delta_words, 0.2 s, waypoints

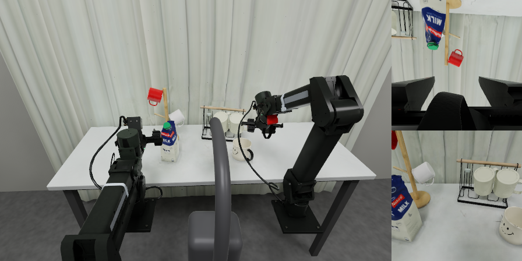R 283 497 809, 3 80 60, -99 -3 10, 42. L -206 431 698, -3 7 100, -100 5 -3, 84. Camera 684, 0 52 85, 100 0 0

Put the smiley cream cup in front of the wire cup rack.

R left 3 down 24 away 16 tipnear 11 cw 2 tipleft 1 close 1
